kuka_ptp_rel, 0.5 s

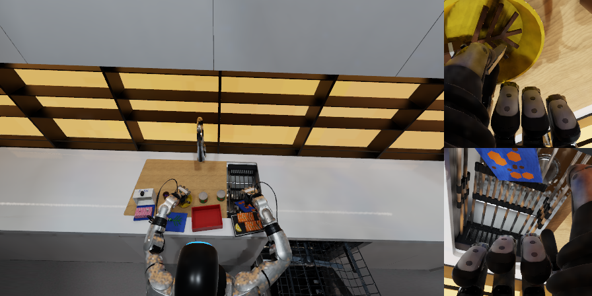R joints -60 -63 41 13 -14 3 46, 391 -183 117, -4 17 -99, -98 -17 1, 52, tips -10 -63 143, -9 -130 145, 3 -82 91, 19 -84 92, 32 -91 84. L joints -58 38 -28 37 54 -20 -43, 429 152 39, -5 1 -100, 95 -30 -5, 4, tips 1 93 133, 0 112 135, 6 89 85, 19 95 84, 32 100 78. Camera -66 -42 963, 71 -1 -71, 1 -100 3

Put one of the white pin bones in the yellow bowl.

R: GRIP(54.1)
L: PTP_REL {A1 1.35, A2 -0.33, A3 -0.21, A4 -0.13, A5 0.77, A6 0.36, A7 1.43}
L: GRIP(0.0)
